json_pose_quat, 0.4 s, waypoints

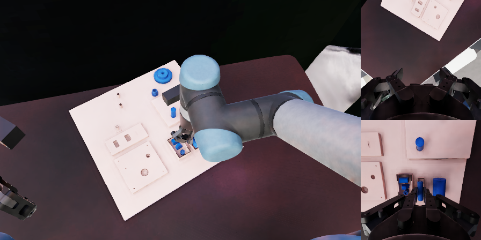R 468 -111 50, 0 0 -100, 32 -95 0, 13. L 328 248 289, -3 0 -100, -68 -74 2, 85. Camera 154 2 753, 47 -11 -88, -23 -97 0
{"right": {"position": [0.468, -0.111, 0.050], "rotation": [0.001, -0.987, -0.160, -0.001], "gripper": 0.013}, "left": {"position": [0.328, 0.248, 0.289], "rotation": [0.003, 0.932, -0.363, -0.014], "gripper": 0.085}}

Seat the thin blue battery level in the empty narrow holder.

{"right": {"position": [0.469, -0.112, 0.044], "rotation": [0.001, -0.987, -0.160, 0.001], "gripper": 0.000}}
